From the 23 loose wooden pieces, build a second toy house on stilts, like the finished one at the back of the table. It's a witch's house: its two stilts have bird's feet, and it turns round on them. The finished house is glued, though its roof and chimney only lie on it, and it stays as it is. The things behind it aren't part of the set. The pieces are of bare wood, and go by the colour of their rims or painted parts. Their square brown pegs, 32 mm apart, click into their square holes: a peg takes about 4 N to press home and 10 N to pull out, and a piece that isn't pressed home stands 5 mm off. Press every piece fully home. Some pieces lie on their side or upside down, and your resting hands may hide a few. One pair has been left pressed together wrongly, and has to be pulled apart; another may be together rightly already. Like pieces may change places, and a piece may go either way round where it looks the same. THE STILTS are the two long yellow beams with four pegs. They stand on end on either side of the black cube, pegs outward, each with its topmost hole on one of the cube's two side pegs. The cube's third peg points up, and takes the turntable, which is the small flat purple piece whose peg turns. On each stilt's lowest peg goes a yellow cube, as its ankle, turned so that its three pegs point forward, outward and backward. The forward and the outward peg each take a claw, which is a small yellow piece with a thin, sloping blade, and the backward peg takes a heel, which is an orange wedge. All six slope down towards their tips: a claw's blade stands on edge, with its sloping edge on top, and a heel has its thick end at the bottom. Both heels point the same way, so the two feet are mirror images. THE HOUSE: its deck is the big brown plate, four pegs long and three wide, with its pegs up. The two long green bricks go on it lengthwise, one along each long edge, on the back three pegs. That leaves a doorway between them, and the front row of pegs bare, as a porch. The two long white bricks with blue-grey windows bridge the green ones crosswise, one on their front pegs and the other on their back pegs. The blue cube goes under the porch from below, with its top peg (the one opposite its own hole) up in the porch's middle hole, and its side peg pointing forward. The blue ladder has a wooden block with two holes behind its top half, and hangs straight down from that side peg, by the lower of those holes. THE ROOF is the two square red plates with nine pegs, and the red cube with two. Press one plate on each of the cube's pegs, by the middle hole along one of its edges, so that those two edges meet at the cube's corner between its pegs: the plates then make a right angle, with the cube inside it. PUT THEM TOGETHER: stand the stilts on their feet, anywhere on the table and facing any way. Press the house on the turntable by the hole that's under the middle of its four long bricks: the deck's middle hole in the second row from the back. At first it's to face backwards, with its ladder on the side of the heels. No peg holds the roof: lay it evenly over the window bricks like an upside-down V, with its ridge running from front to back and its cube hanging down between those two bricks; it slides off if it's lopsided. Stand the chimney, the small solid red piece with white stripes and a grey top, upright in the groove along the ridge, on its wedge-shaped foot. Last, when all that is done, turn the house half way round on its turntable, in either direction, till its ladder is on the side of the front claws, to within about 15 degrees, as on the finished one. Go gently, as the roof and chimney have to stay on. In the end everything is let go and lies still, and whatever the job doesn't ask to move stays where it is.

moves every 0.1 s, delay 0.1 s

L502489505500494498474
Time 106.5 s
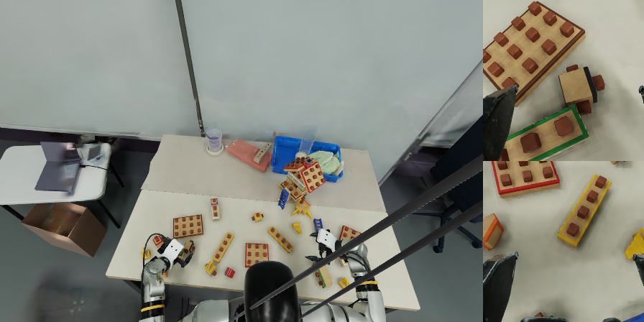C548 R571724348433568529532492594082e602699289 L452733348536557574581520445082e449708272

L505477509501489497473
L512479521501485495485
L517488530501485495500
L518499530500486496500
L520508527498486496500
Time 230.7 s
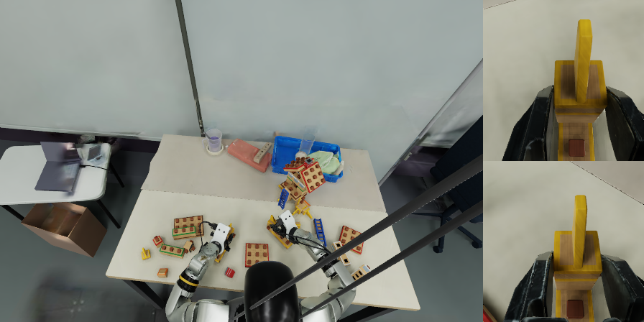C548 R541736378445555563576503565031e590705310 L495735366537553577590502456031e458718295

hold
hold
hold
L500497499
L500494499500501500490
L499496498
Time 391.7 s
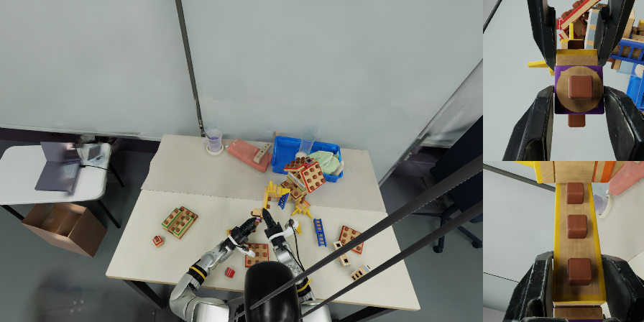C548 R529702374464498593530594514031e566727296 L522707366573466560532594515031e461717302

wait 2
R500500500500501500490 L499500499
L499501499500501499490
R502499501 L500501498
R503499501 L501502497
R503499501 L502501497
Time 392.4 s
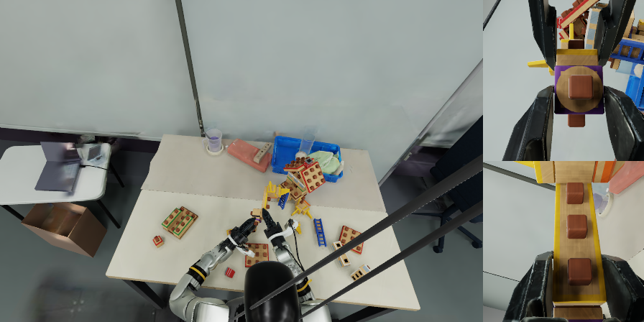C548 R529702374463498593530594514031e566727296 L521707366572466560533593514031e461717301

R503499501 L502501497
R503498501 L502501497
R504498501 L502501498
R503498501 L502501498
R503498501 L502501498
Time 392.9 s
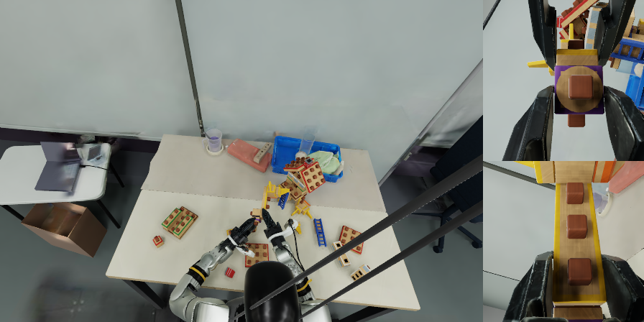C548 R528702374463498593531594514031e566727296 L521707366572466560533593514031e461717301

R503499501 L501501498
R503499501 L501501498
R502499501 L501501498
R502499501 L501501498
R502499501 L501501498
R502499501
R501501500500501500520 L500499500
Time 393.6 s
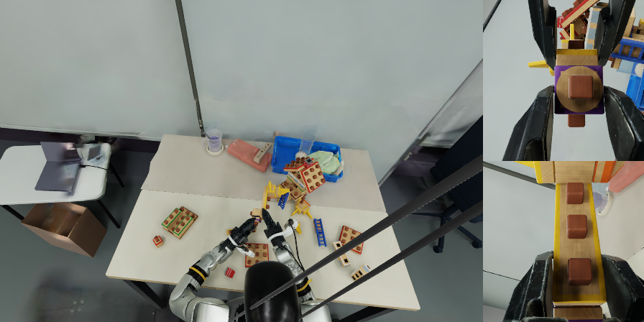C548 R528702374463498593530594514031e566727296 L521707366572465560533593514031e461717301

R499503499499500500520 L499497502501500499490
R501504491499500500516 L499497502
R498507481498497498500 L500495500
R499507476499497498500 L502494499
R499505476499497497500 L502494499
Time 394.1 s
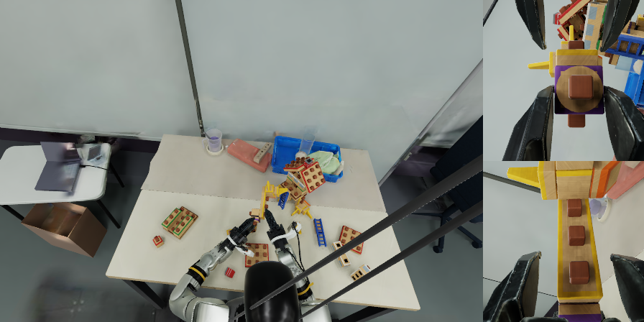C548 R532702372467497594528595513049e566728293 L520708366572466561532594514031e460717301

R497504479499497497500 L491497500
R497504482499497498500 L481500501500501499490
R495505488499497498500 L475499499492497497490
R493505493499497498500 L475497497485494494490
R492505496499497498500 L477491494482493492490
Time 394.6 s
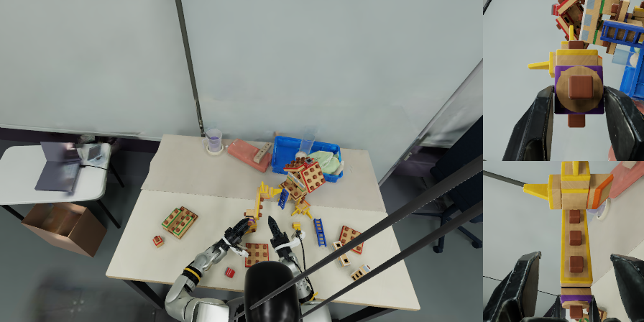C548 R534701365467496594528595514049e569728287 L514710366570469564533594509031e457715299

R492507497498497498500 L479487494482493491490
R493507497498497498500 L479487493481493491490
R493507497498497498500 L480488492481493492490
R494506498498497498500 L479489492481493492490
R496504499 L480488492481493492490
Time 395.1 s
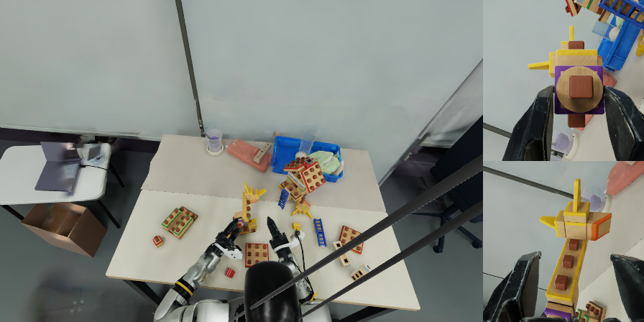C548 R533702365465497594529595514049e569728286 L504708363559484579543589486031e452713288

R498503500 L480490491481493493490
R499502500 L480490491481493493490
L479491492481493493490
L479491493481493493490
L479493496480493493490
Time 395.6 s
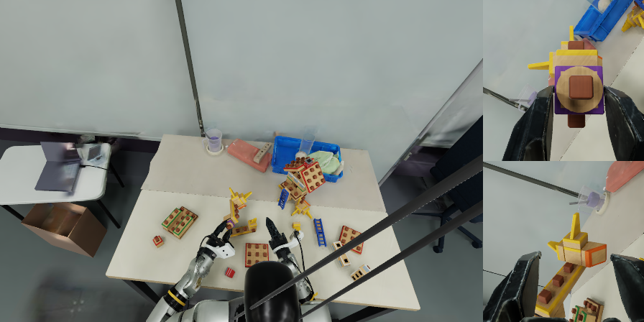C548 R532703364464498593530594514049e569728286 L495706359548504588555577466031e448708281

L479495498480493494490
L480498504479493494490e491484512
L481499509479493494490e491482520
L486502515479493493490
L487506519478492493490
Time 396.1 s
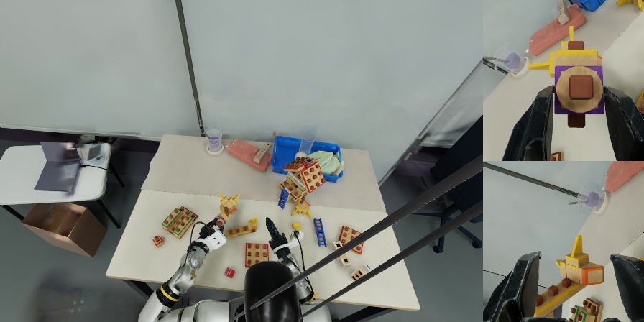C548 R532703364464498593530594514049e569728286 L487703361540526588566559453031e445702286

L491509521477492493490
L493514520475491494490
L495514520475491494490
L496517519475491494490
L496516520476491494490
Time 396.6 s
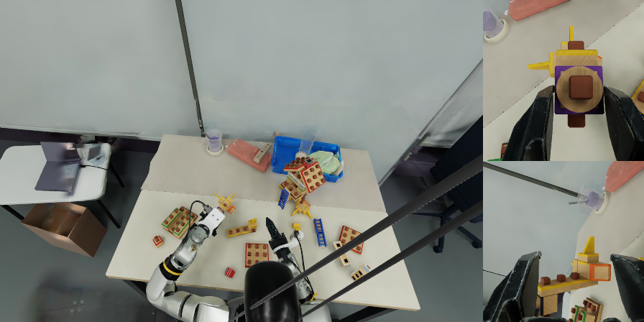C548 R532703364464498593530594514049e569728286 L485703370535548581576536446031e447696304

L496514520476491494490
L497513521477491493490e514475527
L497512519478492493490e513473523
L497510513484494495490
L498511510489496496490
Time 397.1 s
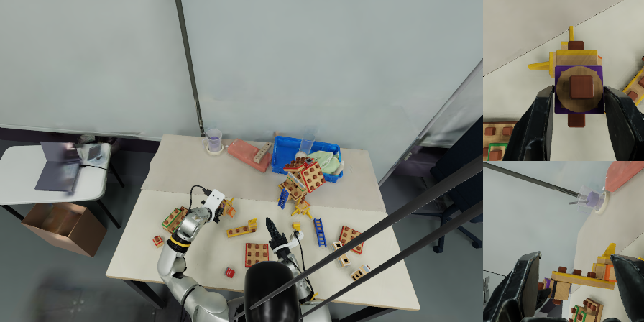C548 R532703364464498593530594514049e569728286 L485707379531569566585512448031e454688317

L499511507492497497490
L498507509494497498490
L499502509497497498490
L500502507
L500503504e497494498
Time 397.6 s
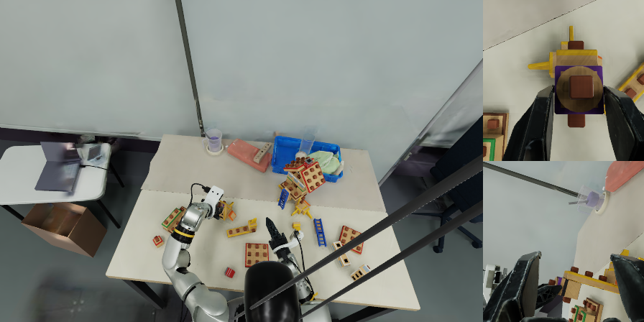C548 R532703364464498593530594514049e569728286 L485713381531576558587502451031e457686321

L500503504e495494497
L502504502
L504500503
L500497503
L500496502
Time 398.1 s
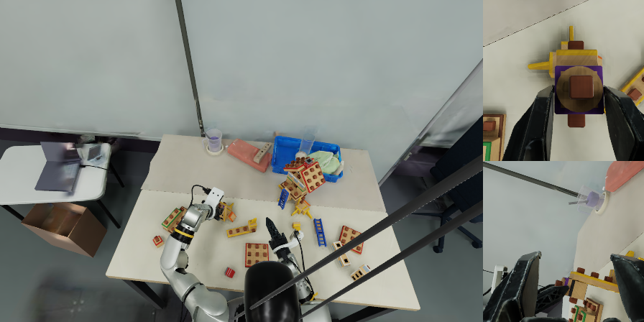C548 R532703364464498593530594514049e569728286 L485716382530576558587502451031e456685320

L500495502
L500494502
L500494502
L500495502
L500495502
L501496502
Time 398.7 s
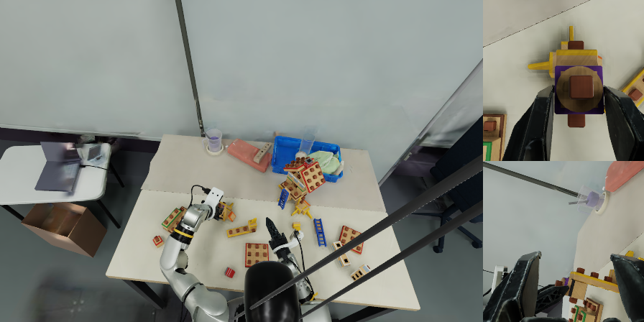C548 R532703364464498593530594514049e569728286 L484716382530575558587502451031e456685320

L500497501
hold
hold
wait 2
L500503500499501501490
L500506500
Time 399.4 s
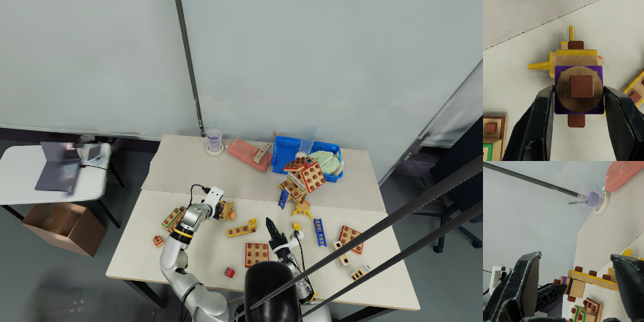C548 R532703364464498593530594514049e569728286 L484715382531575559587502451031e456685320

L500508500
L498510500
L499511500498500502490
L500509500
L500506500
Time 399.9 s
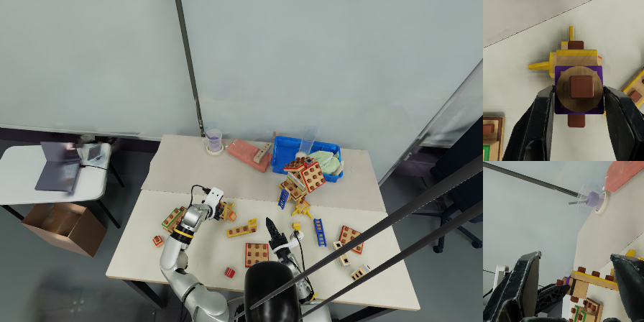C548 R532703364464498593530594514049e569728286 L485717383531575558587502451031e456686320

L499503500
L500503500
L500503500
L500503500
L500502500
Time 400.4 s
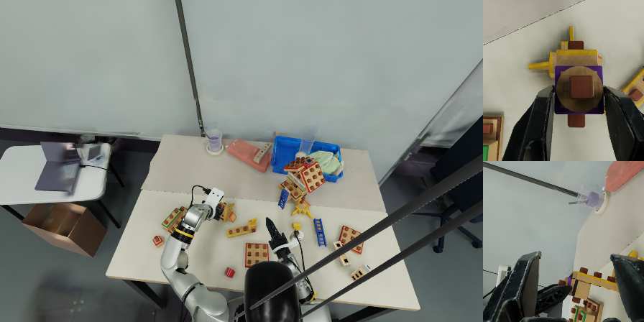C548 R532703364464498593530594514049e569728287 L485717382531576557587502451031e456686320

hold
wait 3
R506491505503499493506 L499503499499500500520
R511482510505498485506 L499504498499500500520
R517476512507497480500 L498497496499500500516
R519475511507496481500 L498489494
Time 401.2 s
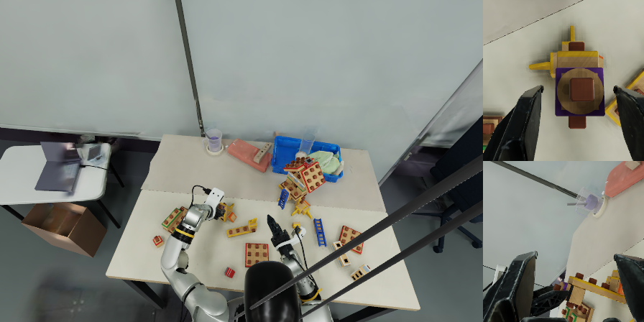C548 R535700367462499592541589518055e574725290 L484718383530576557587502451048e456686320

R525481508505495481500 L498485491
R530486507504495481500 L497485490
R534492504503495481500 L496492489
R536493502504494481500 L495496489
R538495499502494481500 L497499492e492493492
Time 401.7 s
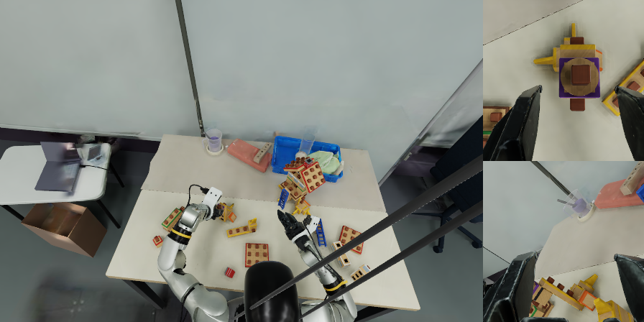C548 R546695369455507589566570528055e591713295 L482713380530576557587503451049e454683319

R540495498501494480500 L499500495e494492494
R540494497501494481500e519470488 L501501497
R541494497500494481500e514473490 L502503497
R543496496498494481500 L500501498
R546499495497495479500 L500501498
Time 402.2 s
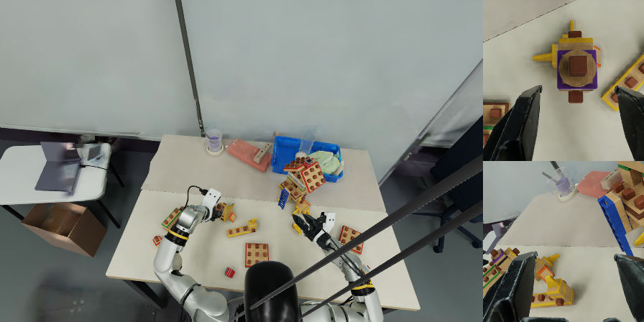C548 R560696367447523582579549537055e601699289 L482713378530576557587503450049e453682317

R545506493496496480500
R545509493495497480500
R542513493494497481500
R541516493493498481500e502484497
R529510496496500487500
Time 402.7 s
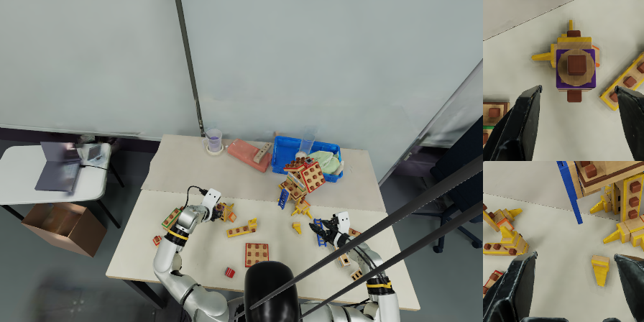C548 R577703362450547573586528542055e605687286 L482713378531576557587502450049e452681317

R529512496495501487500
R530516495493501486500 Le499494498
R528514496494502487500 Le499494498
R527516496494502489500
R529519495492503488500
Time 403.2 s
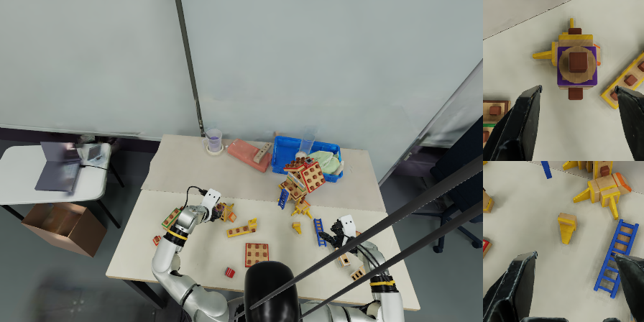C548 R587712359459564565590517541055e605683285 L482713378530577557587502450049e452680316

R528517496493504489500
R529519494492505489500
R531520494492506490500
R530519495492506490500
R527516497493507492500
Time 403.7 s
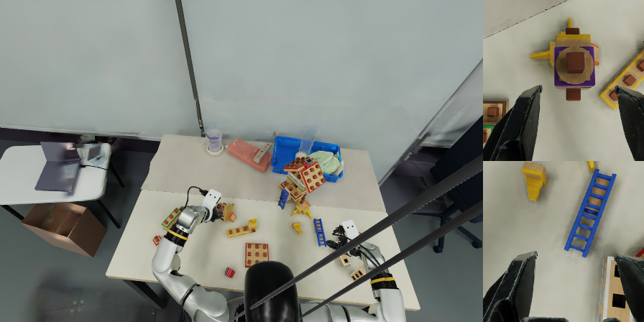C548 R597724354472579555593509535055e605681286 L482713378531577556587502450049e452680316

R524512497495507493500
R523511496495507494500
R521507498497506494500
R518505500498505495500
R514501501499504496500
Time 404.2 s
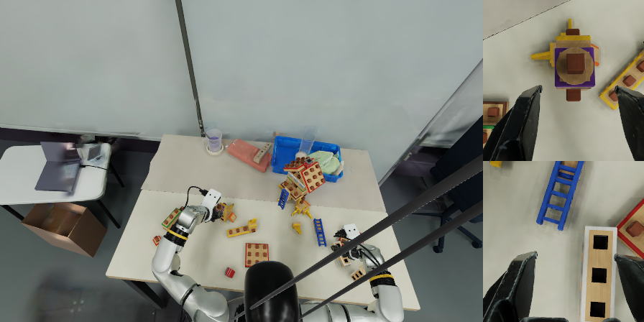C548 R604731352481585548596506528055e605681288 L482713378531577557587502450049e452680316

R512499502500504497500
R512499501500504498500
R512500502500504498500
R513500502500504497500
R513500502500504497500
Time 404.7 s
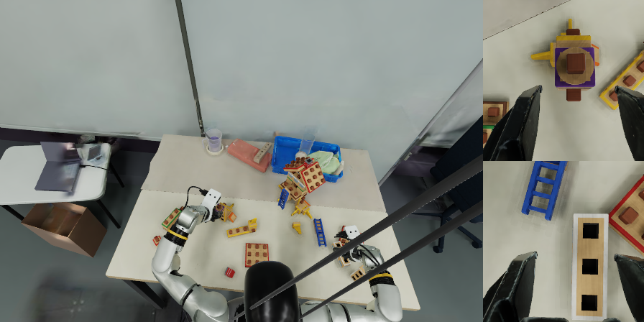C548 R606734351484588546597504525055e605682288 L482713378531577557587502450049e452680316

R511498502501503497500
R509495503502503498500
R507493504503502498500
R506493504503502499500
R506492505503502499500
